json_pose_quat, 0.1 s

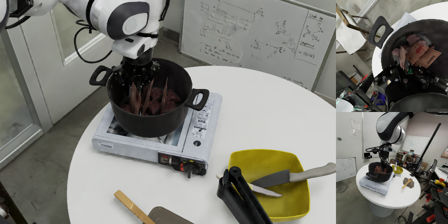R 635 173 182, -15 6 -99, 84 -52 -16, 21. Camera 87 -369 941, 53 41 -74, 61 -79 0
{"arm": {"position": [0.635, 0.173, 0.182], "rotation": [0.062, -0.871, -0.485, 0.051], "gripper": 0.021}}

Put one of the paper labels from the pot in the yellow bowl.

{"arm": {"position": [0.640, 0.175, 0.182], "rotation": [0.068, -0.866, -0.494, 0.037], "gripper": 0.000}}
